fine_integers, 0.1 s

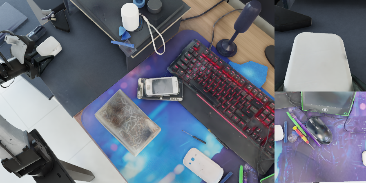R 276 -278 311, 44 0 -90, -2 -100 -1, 98. L 205 529 21, 91 10 -39, 13 -99 5, 55. Camera 159 8 746, 24 27 -93, 75 -66 0
27559,-27817,31142,-30508,372,-7152,9820,20512,52928,2144,-25858,-2073,-17156,5485

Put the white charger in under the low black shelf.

27575,-27807,31163,-30495,390,-7168,9820,22386,50814,4564,-25665,-1445,-17240,1427
